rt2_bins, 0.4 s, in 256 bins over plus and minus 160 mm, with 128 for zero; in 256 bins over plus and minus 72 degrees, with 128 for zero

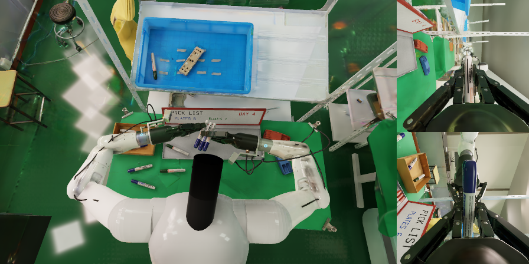R 346 -19 324, 17 98 0, 0 1 100, 17. L 385 -18 325, 23 -97 -1, 0 -1 100, 16. Camera 32 10 1247, 33 -1 -94, 1 -100 1

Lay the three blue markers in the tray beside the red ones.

0 128 128 128 128 128 128 255 127 128 128 128 128 128 134
